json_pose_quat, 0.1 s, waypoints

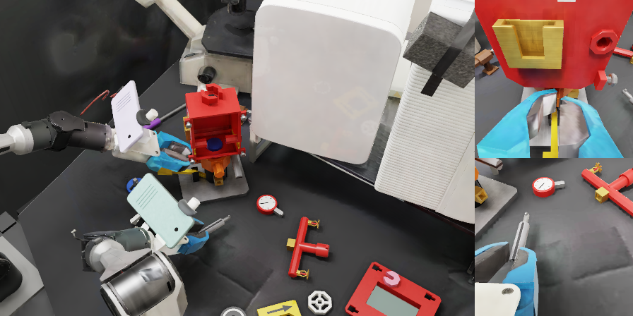R 313 -57 46, 76 -23 -61, -30 -96 -1, 14. L 441 63 99, 62 -60 -50, -70 -72 0, 9. Camera -191 -482 1119, 53 34 -78, 54 -84 0
{"right": {"position": [0.313, -0.057, 0.046], "rotation": [0.061, 0.887, -0.136, 0.436], "gripper": 0.014}, "left": {"position": [0.441, 0.063, 0.099], "rotation": [0.187, 0.803, -0.326, 0.463], "gripper": 0.009}}

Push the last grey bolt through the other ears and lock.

{"right": {"position": [0.302, -0.058, 0.106], "rotation": [0.039, 0.886, -0.173, 0.429], "gripper": 0.000}, "left": {"rotation": [0.189, 0.803, -0.326, 0.462], "gripper": 0.000}}
